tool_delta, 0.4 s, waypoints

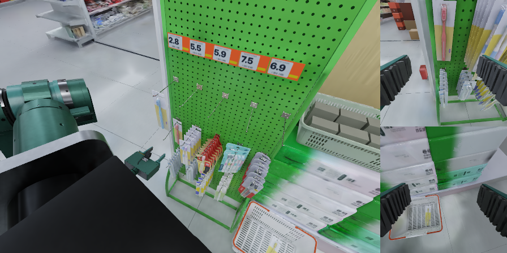R 732 765 30, 50 67 55, 73 2 -69, 80. L -178 842 564, 50 29 82, 85 1 -52, 80. Base. Head 42 48. Camera 1601, 0 74 67, 100 -1 0

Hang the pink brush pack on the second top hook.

R500500500 L492499564502503501501 B500500500 E499500
